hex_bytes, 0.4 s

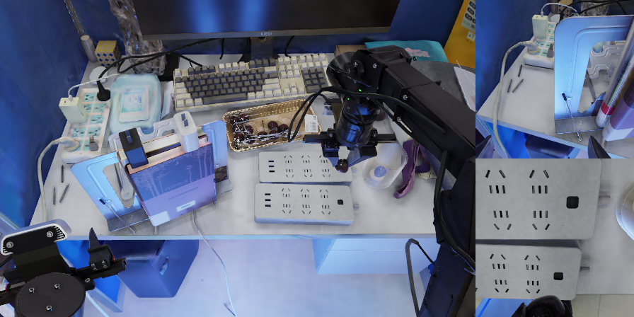R 201 595 400, 1 100 -1, 100 -1 -1, 26. L -263 514 203, -26 36 89, 96 0 28, 65. Camera 718, -1 82 57, 100 1 0

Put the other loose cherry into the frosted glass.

8D8A117F87FE800800B889999AF7998777817ED580
